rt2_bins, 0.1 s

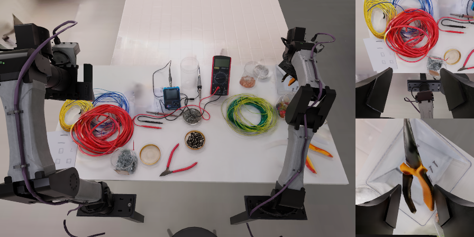R 558 -475 84, 32 -60 -73, -84 -53 7, 59. L 272 351 312, 49 1 -87, -2 -100 -2, 87. Camera -99 26 843, 49 3 -87, 2 -100 -2

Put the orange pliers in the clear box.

0 129 128 124 128 129 128 202 128 128 128 128 128 128 0
